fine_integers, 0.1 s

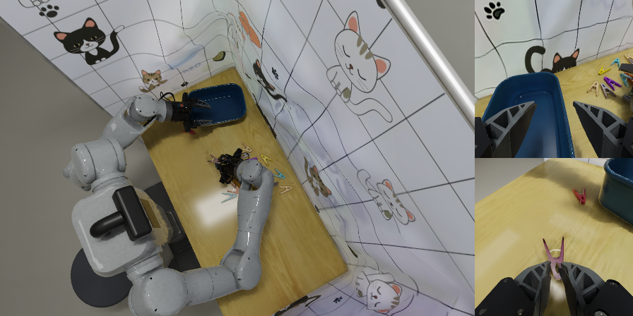R 314 121 36, -37 58 -73, 84 54 1, 14. L 357 289 138, 80 -27 -53, -37 -92 -9, 47. Camera 262 -144 1298, 10 19 -98, 89 -45 0
31378,12135,3600,-11607,-21434,-4698,1384,35664,28895,13765,25945,-5738,14667,4747

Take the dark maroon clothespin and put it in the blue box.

31947,12784,7086,-10607,-20861,-5750,884,33261,26602,13407,24807,-8721,15111,4630
